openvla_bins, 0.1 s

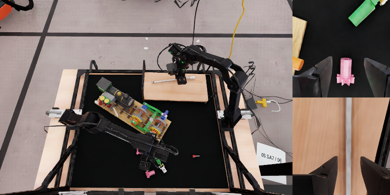R 182 -133 1086, -16 37 91, -14 -92 35, 27. L 12 291 931, 8 43 90, -23 89 -40, 38. Camera 1043, -1 -41 -91

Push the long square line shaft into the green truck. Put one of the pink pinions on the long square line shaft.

127 129 131 128 128 128 86 125 128 131 128 128 128 122
